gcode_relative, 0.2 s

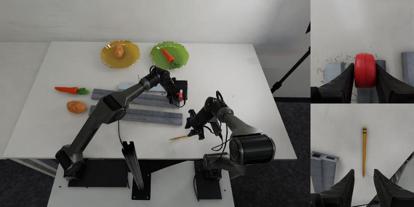R 156 -213 64, -7 29 -95, -97 -23 0, 34. L 356 -173 57, 7 -45 -89, -98 12 -14, 30. Camera -195 -36 889, 52 -2 -85, 0 -100 2

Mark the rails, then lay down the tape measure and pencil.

T1 G91 G1 X-0.4 Y1.4 Z-4.0 A0.0 B0.0 C0.0 S35.3
T2 G91 G1 X0.0 Y0.0 Z0.0 A0.0 B0.0 C0.0 S0.0
